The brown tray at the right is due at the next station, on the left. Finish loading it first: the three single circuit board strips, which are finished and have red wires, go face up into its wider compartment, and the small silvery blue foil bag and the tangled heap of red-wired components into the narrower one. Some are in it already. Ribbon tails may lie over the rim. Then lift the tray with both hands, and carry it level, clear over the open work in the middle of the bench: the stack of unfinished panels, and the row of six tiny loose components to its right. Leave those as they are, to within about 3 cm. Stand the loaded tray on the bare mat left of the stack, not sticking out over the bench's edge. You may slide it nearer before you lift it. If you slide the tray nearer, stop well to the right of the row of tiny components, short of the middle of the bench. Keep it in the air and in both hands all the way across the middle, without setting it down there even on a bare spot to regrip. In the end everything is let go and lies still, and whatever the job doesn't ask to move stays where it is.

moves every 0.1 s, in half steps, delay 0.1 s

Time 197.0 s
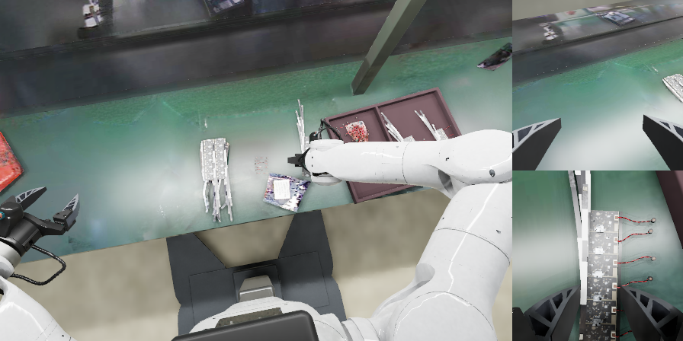C575 R540738323500596530600500499037e590618282 L383682289517560578597501478090e426670188

R500440500
R500428500
R500452502
R500484500
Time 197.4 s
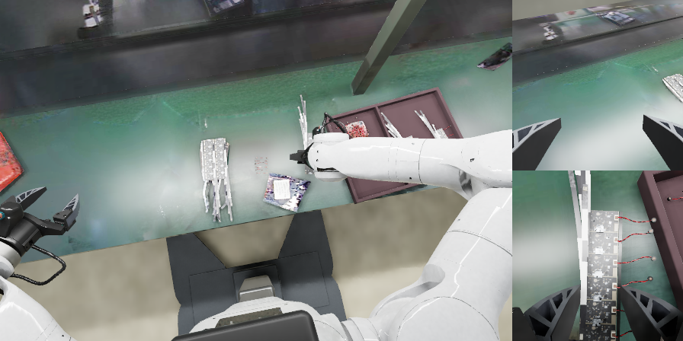C575 R540727323500596529600500499037e594613280 L383682289517560578597501478090e426670188

R501500496
hold
hold
hold
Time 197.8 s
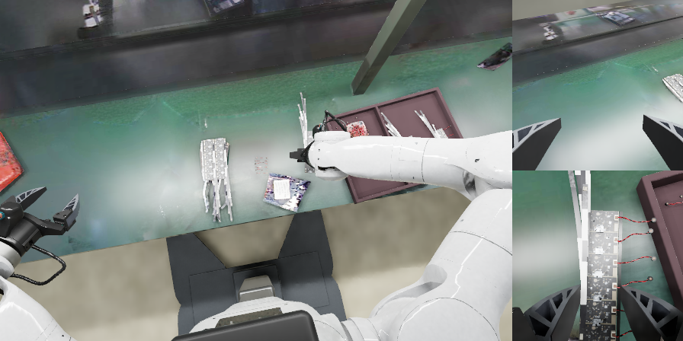C575 R540725323500596530600500499037e596612279 L383682289517560578597501478090e426670188

hold
R530500492500498500490
R560500487500494500490
R576500485500494498490
R545500491
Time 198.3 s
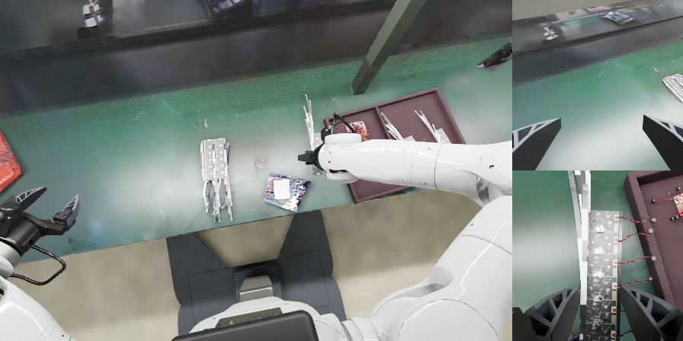C575 R547726321499596530600500502037e600611275 L383682289517560578597501478090e426670188

R543500490500496500490
R557498489500492500490
R576500485500494498490
R572500486500494500490
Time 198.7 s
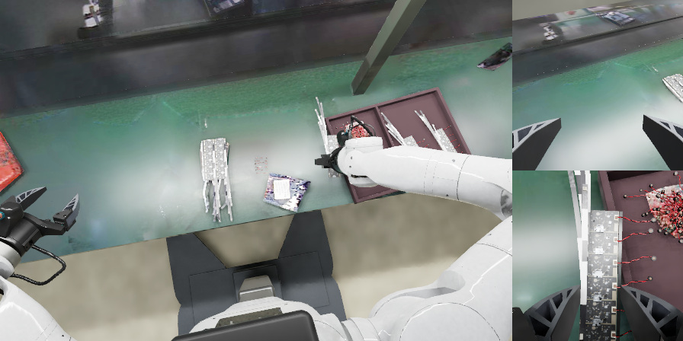C575 R558725319498595530600499507037e607610268 L383682289517560578597501478090e426670188

R574500486498494500490
R575500491500494498490
R577500493500494498490
R577500493500494500490
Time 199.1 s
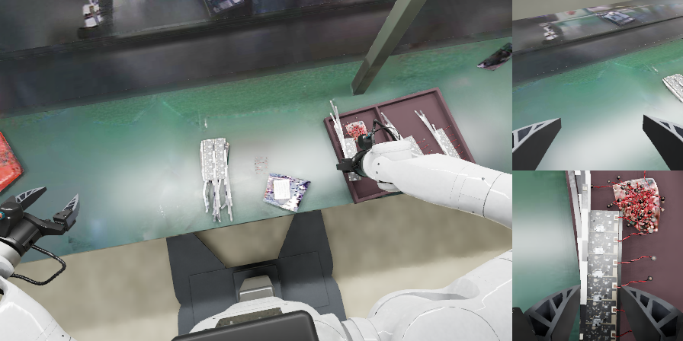C575 R573725316497596529599499514037e614609257 L383682289517560578597501478090e426670188

R576498495502494500490
R547500497
R547500499500500498490
R561498500500494498490
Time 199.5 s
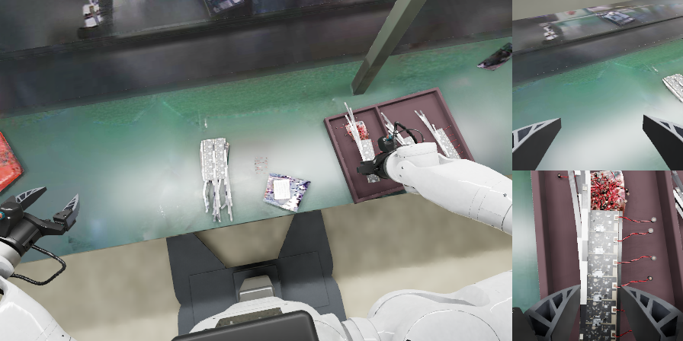C575 R585725315496595530598499518037e617609248 L383682289517560578597501478090e426670188

R580500500500494498490
R549500500
R548500504500498498490
R560500506500494500490
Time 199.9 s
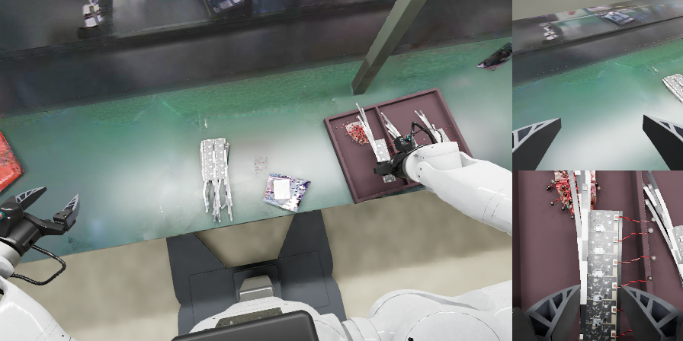C575 R596725315495595529597498522037e619609243 L383682289517560578597501478090e426670188

R580500508500496498490
R550498504
R547498507500496498490
R560498514500492500490
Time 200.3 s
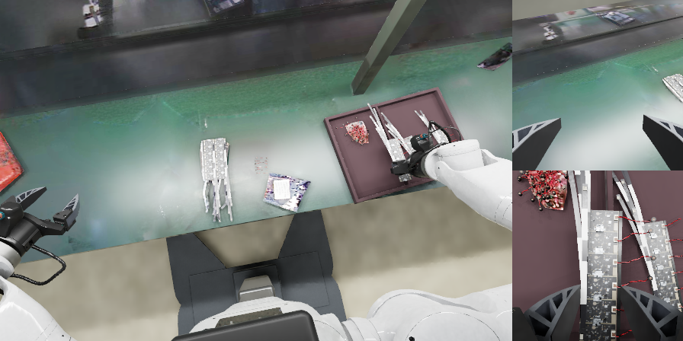C575 R608726316494596529596498526037e619609242 L383682289517560578597501478090e426670188

R578498520500494498490
R549500512
R547502511500496498490
R558502516500492500490
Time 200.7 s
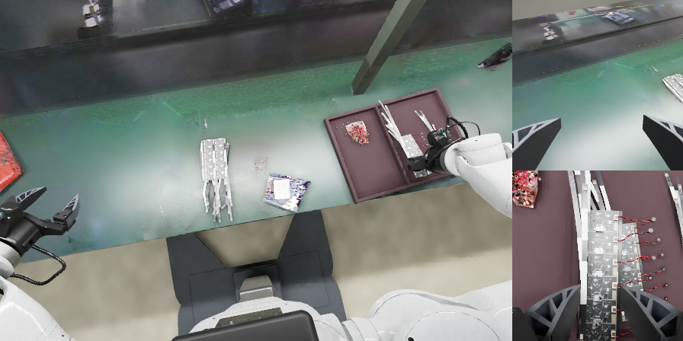C575 R619725320492595529595498531037e619609245 L383682289517560578597501478090e426670188

R578500520501492496490
R549500512
R547508509498496498490
R555514513498492500490
